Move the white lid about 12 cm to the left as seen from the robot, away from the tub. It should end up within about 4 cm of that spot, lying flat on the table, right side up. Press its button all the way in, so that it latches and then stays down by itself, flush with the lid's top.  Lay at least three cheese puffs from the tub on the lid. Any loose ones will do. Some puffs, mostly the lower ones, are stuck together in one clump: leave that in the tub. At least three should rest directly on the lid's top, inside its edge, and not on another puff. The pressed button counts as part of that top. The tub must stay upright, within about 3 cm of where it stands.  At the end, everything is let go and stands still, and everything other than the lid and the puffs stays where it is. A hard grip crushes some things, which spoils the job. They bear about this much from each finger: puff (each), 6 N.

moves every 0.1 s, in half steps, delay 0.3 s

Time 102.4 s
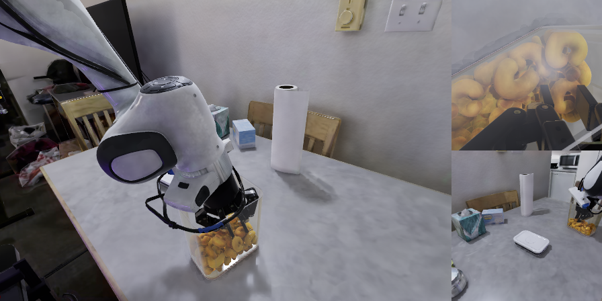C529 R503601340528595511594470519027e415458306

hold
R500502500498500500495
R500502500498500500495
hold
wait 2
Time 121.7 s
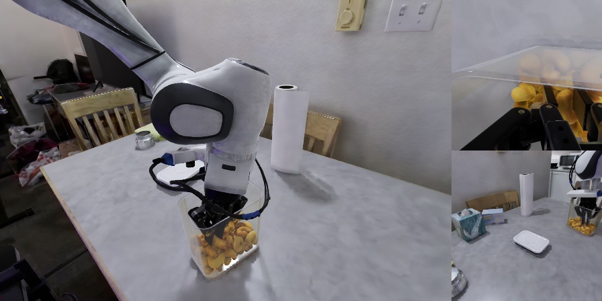C529 R489600334478597494575521563022e415460309

hold
R498500500500500500495
R498500500500500500495
hold
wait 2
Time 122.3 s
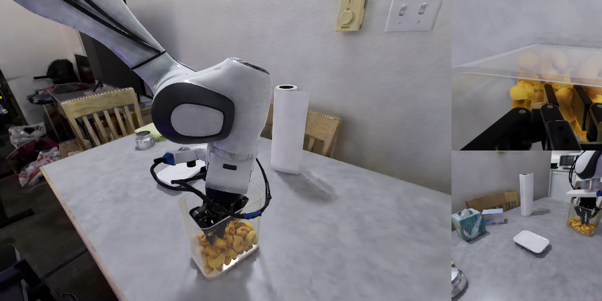C529 R489600334478597494575520563017e415460310

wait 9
R498500498500500500506
R498500498500500500506
hold
hold
hold
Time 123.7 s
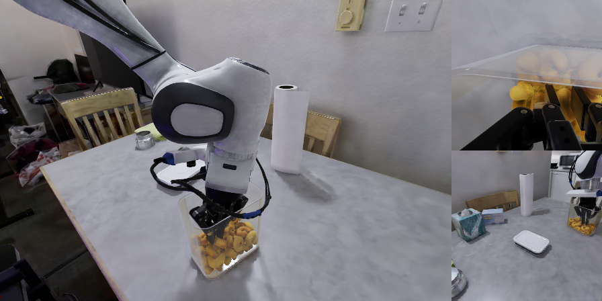C529 R489600334478597494575520563023e415460310

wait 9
R500498502
R501498504
R501498504
R501498504
R501498504
R501498504
R501498504
R502498502
R502498502
R502498502
R502498502
R502498502
R502498502
hold
hold
hold
hold
hold
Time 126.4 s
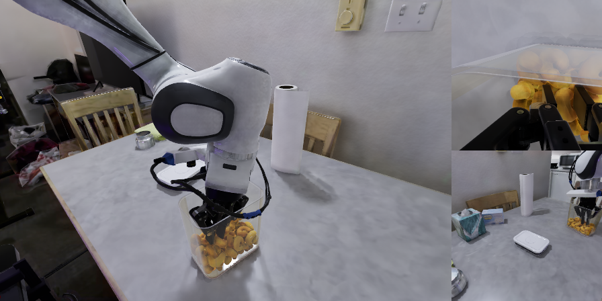C529 R489600334479598494575520563023e415460310

R500498502
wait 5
R498500500500500502492
R498500500500500502492
R496500499500500502494
hold
hold
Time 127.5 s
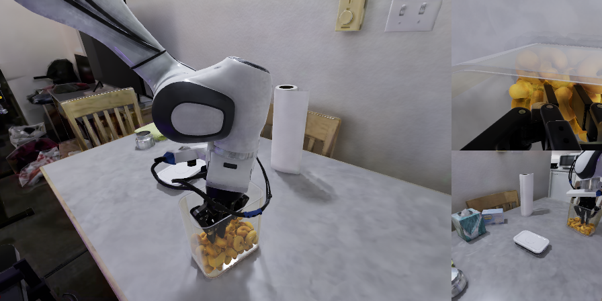C529 R489599335479598494575520563015e415460310

hold
hold
hold
hold
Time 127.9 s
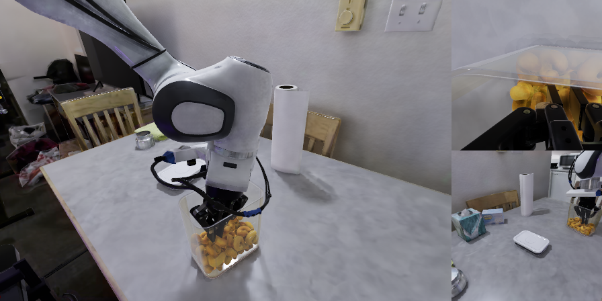C529 R489599335478597494575521563015e415460310

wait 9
R500498500
R498498500
R498496500
R498494500
R496494499
R498492500
R498490500
R498488500
R498488500
R498488500
R498490500
R498490500
R498490500
R498492500
R498496498
R496500497
R497502496
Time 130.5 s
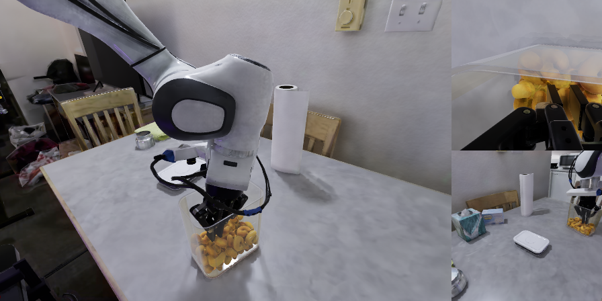C529 R489598335478597494575521563015e415460309

R497502496
hold
hold
hold
